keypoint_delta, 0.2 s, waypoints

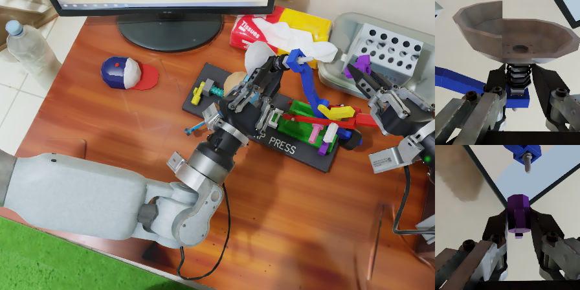R 200 525 283, -51 20 84, -77 -53 -34, 19. L 98 606 333, 56 -19 81, -66 -69 30, 24. Camera 842, 0 95 31, 100 0 0

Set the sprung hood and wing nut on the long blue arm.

R500500500485490494515510506 L503496499516517492484483507
